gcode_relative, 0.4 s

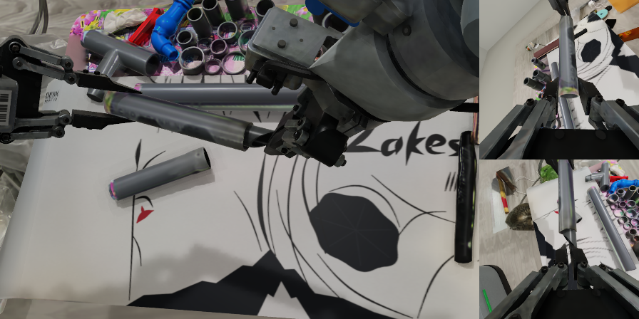R 498 -78 200, 21 55 -81, 81 -57 -17, 6. L 584 40 202, -18 -81 -56, -71 50 -50, 25. Camera 276 -103 705, 40 10 -91, -25 -94 -22

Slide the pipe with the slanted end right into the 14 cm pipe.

T1 G91 G1 X8.4 Y11.6 Z-0.3 A0.0 B0.0 C0.0 S5.6
T2 G91 G1 X0.2 Y0.3 Z-0.2 A0.0 B0.0 C0.0 S0.0
